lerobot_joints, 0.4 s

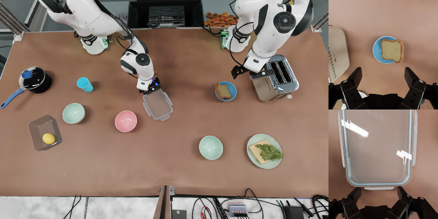R joints 29 30 19 -123 -18 150 33, 369 -98 13, 0 0 -100, 48 -88 0, 89. L joints 11 -20 -27 -138 -8 118 -22, 415 408 277, -3 4 -100, 17 -98 -5, 84. Camera 859 21 1038, -32 -2 -95, 0 100 -2
{"right_j1.pos": 28.7, "right_j2.pos": 29.7, "right_j3.pos": 18.8, "right_j4.pos": -122.8, "right_j5.pos": -18.3, "right_j6.pos": 149.8, "right_j7.pos": 33.4, "right_grip.pos": 100, "left_j1.pos": 11.2, "left_j2.pos": -20.1, "left_j3.pos": -27.4, "left_j4.pos": -138.0, "left_j5.pos": -8.1, "left_j6.pos": 118.0, "left_j7.pos": -21.6, "left_grip.pos": 95}

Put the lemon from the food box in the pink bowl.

{"right_j1.pos": 28.7, "right_j2.pos": 29.5, "right_j3.pos": 18.9, "right_j4.pos": -123.1, "right_j5.pos": -18.4, "right_j6.pos": 149.7, "right_j7.pos": 33.5, "right_grip.pos": 100, "left_j1.pos": 10.2, "left_j2.pos": -22.2, "left_j3.pos": -26.1, "left_j4.pos": -140.9, "left_j5.pos": -10.7, "left_j6.pos": 120.5, "left_j7.pos": -19.6, "left_grip.pos": 99}
